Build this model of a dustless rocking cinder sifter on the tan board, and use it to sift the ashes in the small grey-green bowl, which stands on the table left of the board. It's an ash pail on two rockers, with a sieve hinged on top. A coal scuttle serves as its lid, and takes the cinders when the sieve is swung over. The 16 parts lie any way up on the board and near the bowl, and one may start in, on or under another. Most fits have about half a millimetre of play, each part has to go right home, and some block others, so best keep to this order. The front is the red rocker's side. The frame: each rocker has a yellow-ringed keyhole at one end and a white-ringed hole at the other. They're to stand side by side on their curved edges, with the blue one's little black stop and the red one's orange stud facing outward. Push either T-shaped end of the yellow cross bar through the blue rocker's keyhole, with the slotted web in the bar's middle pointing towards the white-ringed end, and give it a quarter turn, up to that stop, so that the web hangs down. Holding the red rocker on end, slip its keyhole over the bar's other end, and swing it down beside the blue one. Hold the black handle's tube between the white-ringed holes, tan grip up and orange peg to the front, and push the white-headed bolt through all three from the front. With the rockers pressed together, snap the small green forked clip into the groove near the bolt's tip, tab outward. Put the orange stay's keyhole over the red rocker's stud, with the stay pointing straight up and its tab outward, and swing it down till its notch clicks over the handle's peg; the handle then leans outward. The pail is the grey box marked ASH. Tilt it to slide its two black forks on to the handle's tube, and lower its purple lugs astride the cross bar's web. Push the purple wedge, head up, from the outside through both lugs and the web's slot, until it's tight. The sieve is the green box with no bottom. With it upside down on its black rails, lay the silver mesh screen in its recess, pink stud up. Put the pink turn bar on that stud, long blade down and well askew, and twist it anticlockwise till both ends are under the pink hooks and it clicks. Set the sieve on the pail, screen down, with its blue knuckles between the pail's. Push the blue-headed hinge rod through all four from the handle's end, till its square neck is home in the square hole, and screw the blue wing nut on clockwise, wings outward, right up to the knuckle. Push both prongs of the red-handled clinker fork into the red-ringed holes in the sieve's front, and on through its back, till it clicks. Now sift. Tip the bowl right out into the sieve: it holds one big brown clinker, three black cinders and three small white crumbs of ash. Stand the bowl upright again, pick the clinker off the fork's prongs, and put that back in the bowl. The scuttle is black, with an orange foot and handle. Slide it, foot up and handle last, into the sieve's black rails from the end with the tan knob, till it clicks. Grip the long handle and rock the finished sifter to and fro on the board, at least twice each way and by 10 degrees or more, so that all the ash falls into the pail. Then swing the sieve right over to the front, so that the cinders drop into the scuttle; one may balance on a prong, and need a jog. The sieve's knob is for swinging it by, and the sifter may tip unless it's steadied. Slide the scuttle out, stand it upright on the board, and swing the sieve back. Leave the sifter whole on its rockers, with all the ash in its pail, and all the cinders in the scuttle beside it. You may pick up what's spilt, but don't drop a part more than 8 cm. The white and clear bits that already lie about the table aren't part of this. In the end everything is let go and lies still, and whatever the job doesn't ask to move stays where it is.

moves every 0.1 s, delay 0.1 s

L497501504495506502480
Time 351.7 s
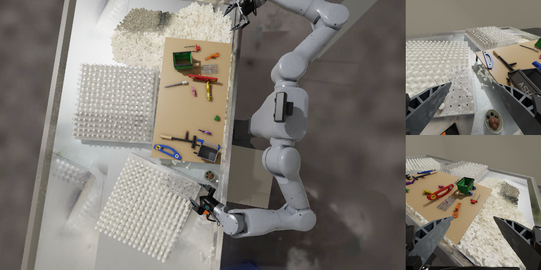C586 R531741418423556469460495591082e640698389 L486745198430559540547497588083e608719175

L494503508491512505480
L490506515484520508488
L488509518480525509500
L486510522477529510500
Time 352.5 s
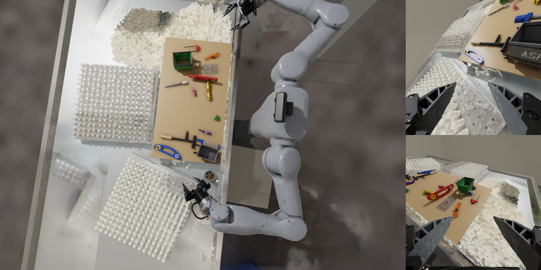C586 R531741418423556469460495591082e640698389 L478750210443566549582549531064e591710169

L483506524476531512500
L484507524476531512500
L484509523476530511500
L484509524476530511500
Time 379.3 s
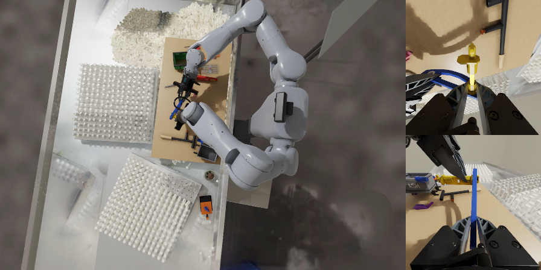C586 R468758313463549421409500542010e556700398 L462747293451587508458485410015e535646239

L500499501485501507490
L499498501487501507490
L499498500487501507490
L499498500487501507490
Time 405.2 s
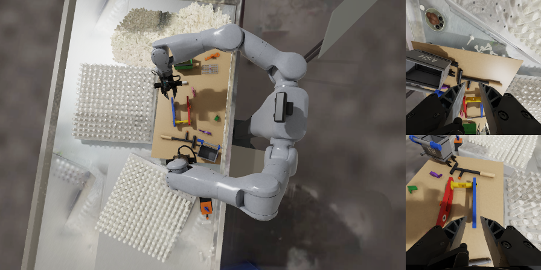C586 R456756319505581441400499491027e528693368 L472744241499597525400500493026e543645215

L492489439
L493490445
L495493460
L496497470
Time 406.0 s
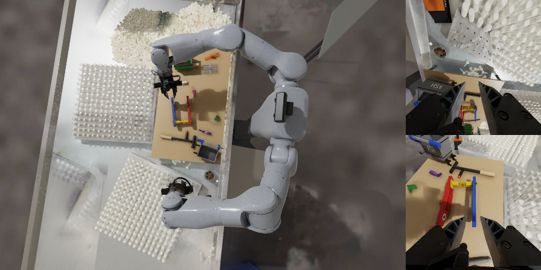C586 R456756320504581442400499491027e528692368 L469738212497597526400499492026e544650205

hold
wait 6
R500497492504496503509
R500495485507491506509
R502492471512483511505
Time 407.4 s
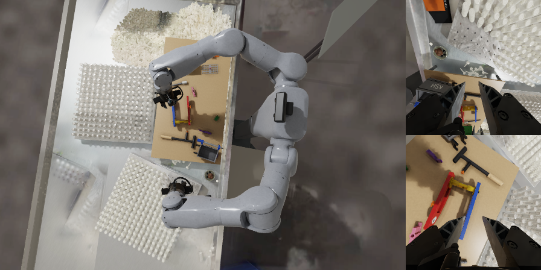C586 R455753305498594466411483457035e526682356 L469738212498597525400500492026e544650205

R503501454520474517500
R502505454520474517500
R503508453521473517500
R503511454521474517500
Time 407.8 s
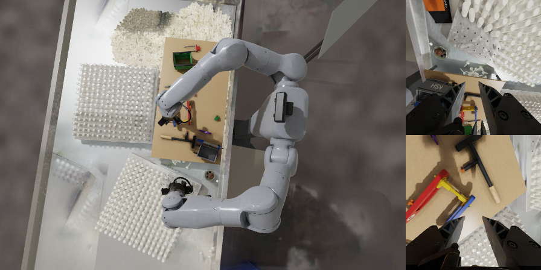C586 R454754288481598490438480424035e526674340 L469738212498597525400500492026e544650205

R503513454521474517500
R503515460518477515500
R504516464516480513500
R503514475512486509500
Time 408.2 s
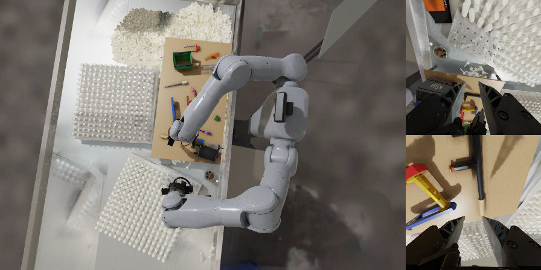C586 R453759272459591506471493405035e527673323 L469738212498597525400500492026e544650205

R503512480508490506500e500512484
R501507491504495503500e498509496
R503505495
hold
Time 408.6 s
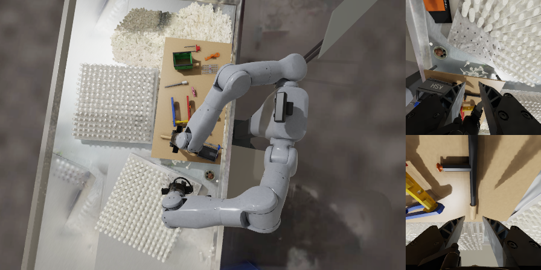C586 R454762266451587509483501402035e527676316 L469738212498597525400500492026e544650205

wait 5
R497510502
R494521503
R492525504
R491524503e492525502
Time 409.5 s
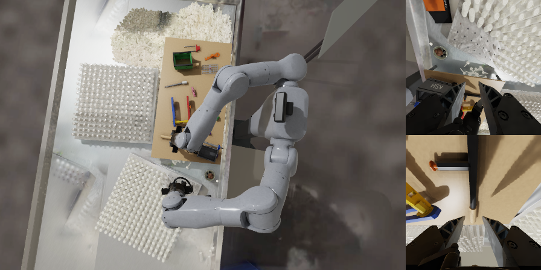C586 R452767266451587509483501402035e526679316 L469738212498597525400500492026e544650205

R492518503e493522504
R497515502
R497507501
R498502501
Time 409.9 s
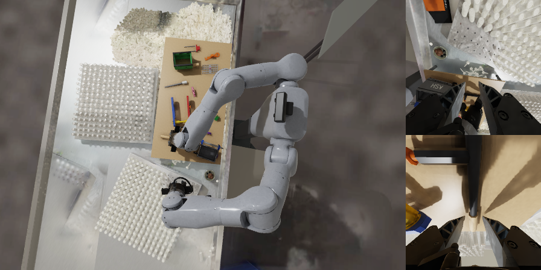C586 R449773267451587509483501402035e525686316 L469738212498597525400500492026e544650205

R500501500
hold
R500500501500500500465
R500500501500500500465
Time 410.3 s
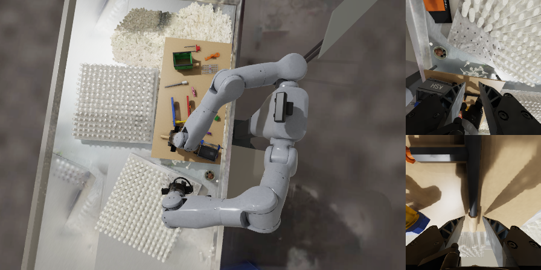C586 R449773267451587509482501402035e524687316 L469738212498597525400500492026e544650205

R500501501500500500479
R500501501500500500484
R500500501500500500484
R500500501500500500484
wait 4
R500491500
R500482500
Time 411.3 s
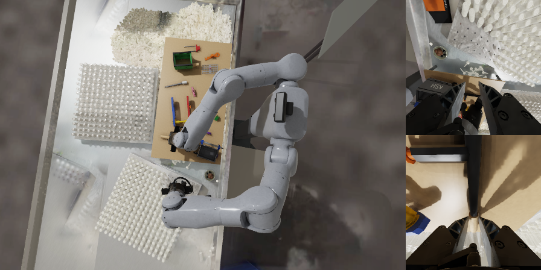C586 R449773267451587509483501402018e525686317 L469738212498597525400500492026e544650205

R494465503496501498490
R489455506493502497490
R477446515485505495490e496488533
R471444520478507492490e495494539
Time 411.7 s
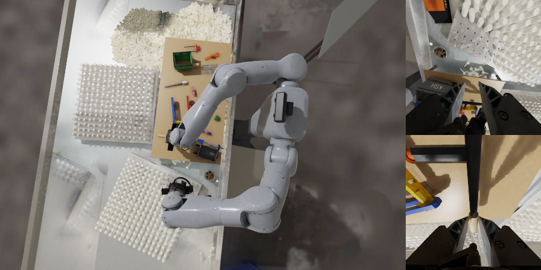C586 R448763268454589506482497402018e525681320 L469738212498597525400500492026e544650205

R471445529470510488490
R477447532467511487490
R484453534466512486490
R490458533466511486490
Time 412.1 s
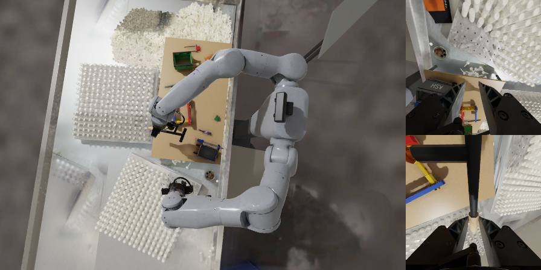C586 R439739277470590470467460414018e524680338 L469738212498597525400500492026e544650205

R498468532466511486490
R503473532465511486490
R513482532466510485490
R519487531466510485490
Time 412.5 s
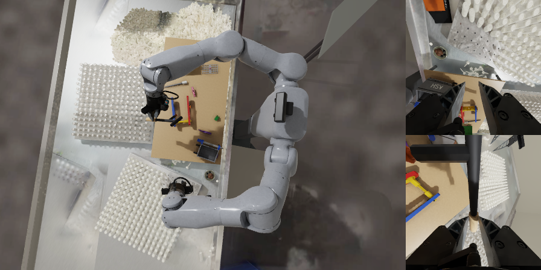C586 R439726285479574436448436443018e525684354 L469738212498597525400500492026e544650205

R527495530466510485490
R532502531466510484490
R541511530467510484490
R546517529467510484490
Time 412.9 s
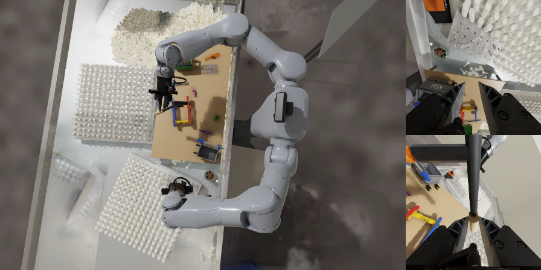C586 R452722296481534408427432490018e537697380 L469738212498597525400500492026e544650205

R547523524473507487490
R543526519480506490490
R533520511487504493490
R524517508491502495490
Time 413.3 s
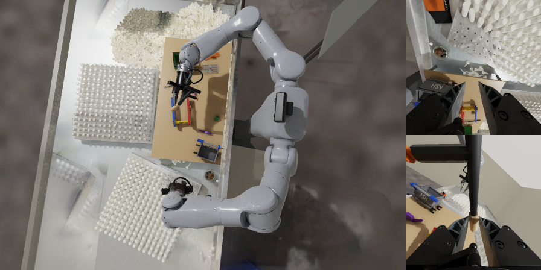C586 R468729303474505403418446519018e553708396 L469738212498597525400500492026e544650205

R511507504495501498490
R504505502
hold
hold
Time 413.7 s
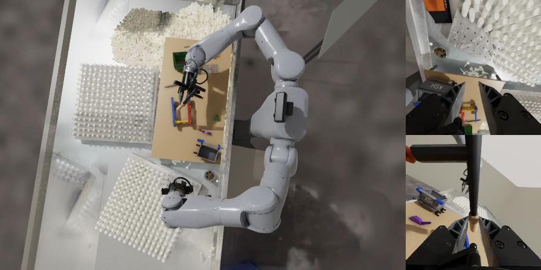C586 R473732305473500404417450523018e557710398 L469738212498597525400500492026e545650204

hold
L501498507506497502500
L502495514513493505500
L504491522523487508500
L505488529529483510500
L506487533532478508500
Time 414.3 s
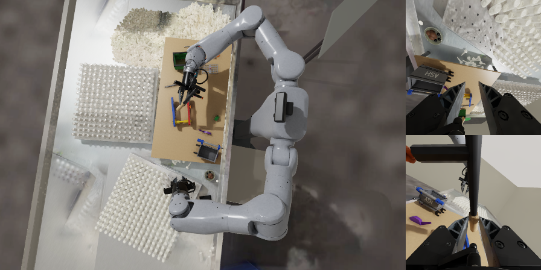C586 R473732305473500404417450523018e557710398 L469736219485588545403494478026e552651197

L507486536532476505500
L508486536531474500500
L509486537530473497500
L509486537528473492500
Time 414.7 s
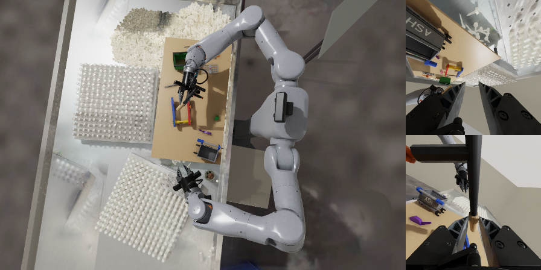C586 R473732305473499404417450523018e557710398 L471731233459561568418507443026e567656185

L510487537527474487500
L509488537525475483500
L510489538523476479500
L510488539521480476500
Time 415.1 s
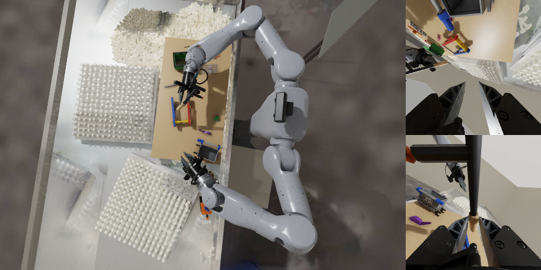C586 R473732305473499404417450524018e557710398 L473726247441546567453547426026e576658182

L510488540520483474500
L509488539519486471500
L510490539518489468500
L507489538517492467500
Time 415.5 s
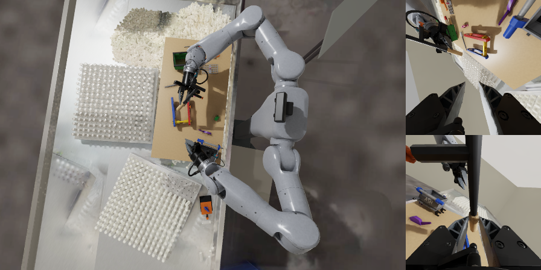C586 R473732305473499404417450524018e557710398 L477722262444551566499579438026e574656183

L507489538517495466500
L506489538517500466500e466495513
L506489538518503466500e461501513
L505488538520506468500
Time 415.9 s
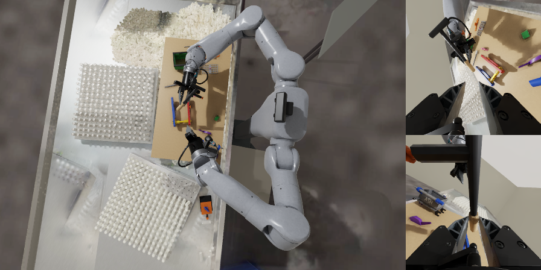C586 R473732305473499404417450524018e557710398 L481718278469555577544580460026e562653189

L506490538521509468500
L505491538522512470500
L505491539523514472500
L505493535523515477500e448545509
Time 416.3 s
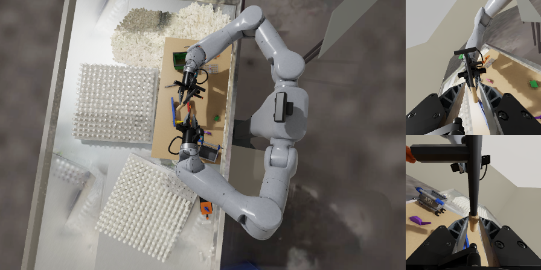C586 R473732305473499404417450524018e557710398 L485712294504534594573563474026e544658196

L505494532522514482500e453553507
L501493523518510487500
L501496517513507491500
L500498509507503496500e489520502
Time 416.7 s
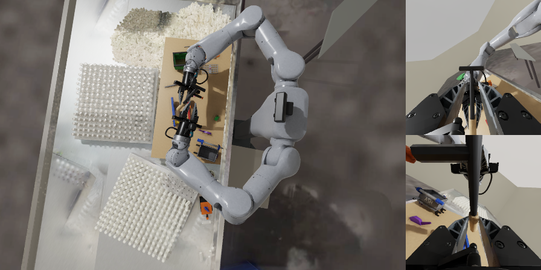C586 R473732305473499404417450524018e557710398 L487708305526504596582551476026e528673200

L499501503e496512497
L497498499
L497498499
L498498499
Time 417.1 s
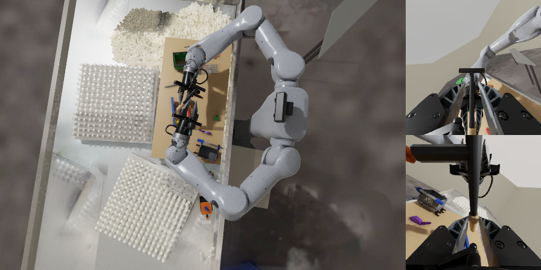C586 R473732305473499404417450524018e557710398 L488709307528500596583550476026e525677201

L498498499
L498499499
L498499499
L498499499
L498499499
L498498499
L498498499
L498499499
L498499499
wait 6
L502502512498501500500
L504505524496501500500
L508506530496501500500
L509504528e493507507
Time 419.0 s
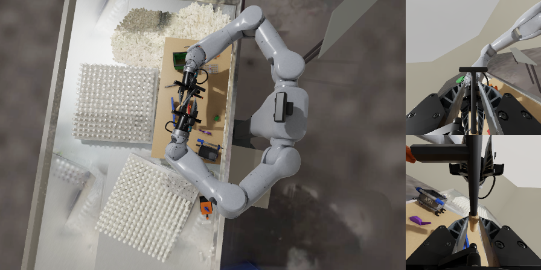C586 R473732305473499404417450524018e557710398 L487710312527502596583549475026e524677203

L508503520e494512502
L506499514
L503500507
L503501503
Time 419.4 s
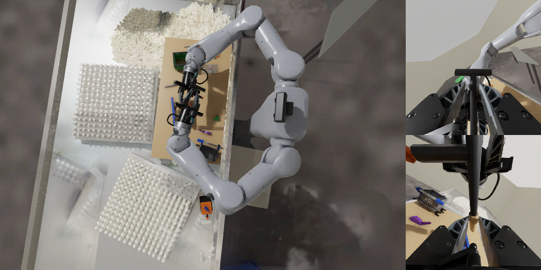C586 R473732305473499404417450524018e557710398 L490710319528503596583549474026e522679205

L502501501
L502501501
L502501501
L501501501
hold
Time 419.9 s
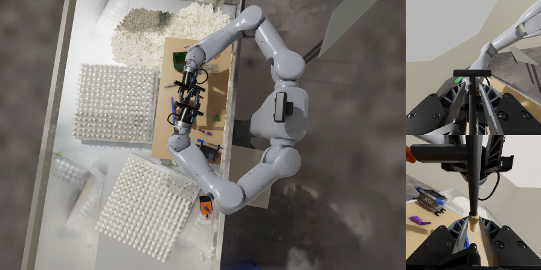C586 R473732305473499404417450524018e557710398 L490710319528504596583549474026e522679205

hold
L500500501500500500474
L500500501500500500474
L500500501500500500486
L500500500500500500489
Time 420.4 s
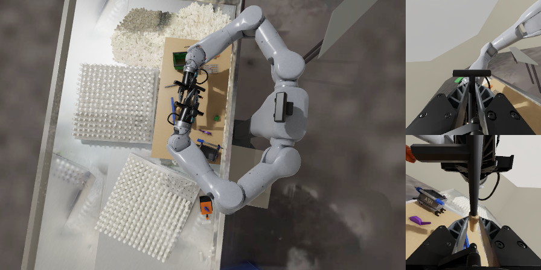C586 R473732305473499404417450524018e557710398 L490710320528504596583549474012e522679205

L500500500500500500489
L500500500500500500489
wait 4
R500500500500500500519
R500500500500500500519
R500500500500500500515
hold
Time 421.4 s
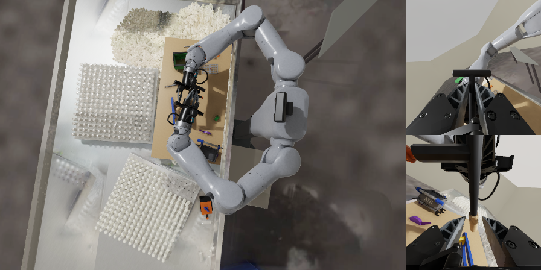C586 R473732305473499404417450524034e557710398 L490710320528504596583549474012e522679205

hold
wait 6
R503500511
R506500522
R507504537503505495500
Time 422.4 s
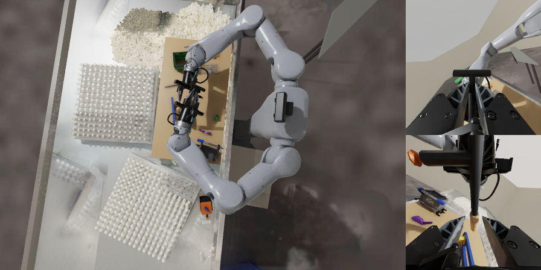C586 R474732307474499403417450523035e559709399 L490710320528504596583549474012e522679205

R507508546505510490500
R504513541509518481500
R499519531512524474500
R501518525513525473500
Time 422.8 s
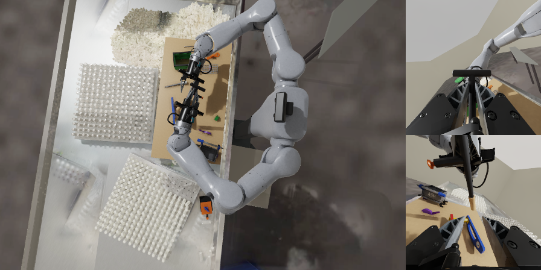C586 R475737322458516411413466535035e571706404 L490710320528504596583549474012e522679205

R501517524513525473500
R500516523513525473500
R499515522514525474500
R499515521514524474500
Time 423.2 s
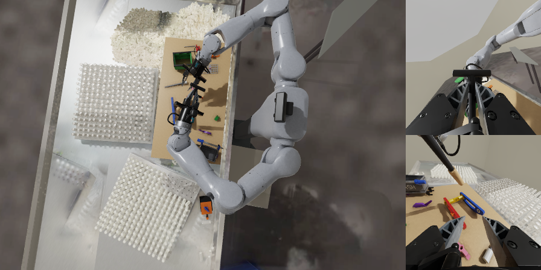C586 R475747333443553438423492563035e580702407 L490710320528504596583549474012e522679205

R499516519513523474500
R499516517513523474500
R498517519514523473500
R497514516513520476500
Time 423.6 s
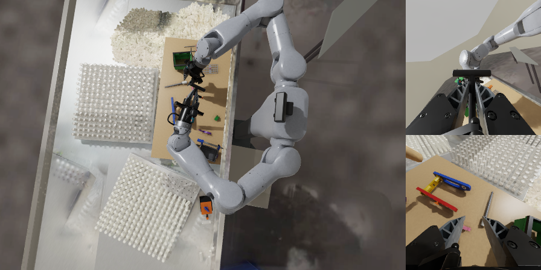C586 R476755343454584471451504587035e571698404 L490710320528504596583549474012e522679205

R496513515512519478500
R494507514510514484500
R493503510508509490500
R496501505504504496500
